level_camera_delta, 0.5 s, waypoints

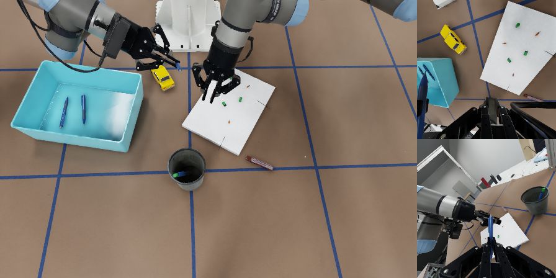R -65 575 483, 86 49 -16, -48 66 -58, 9. L 29 642 418, -24 91 -33, 96 19 -18, 20. Camera 802, 4 91 41, 100 -5 0

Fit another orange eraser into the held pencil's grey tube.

R500500500500500500491 L577615491539502470501
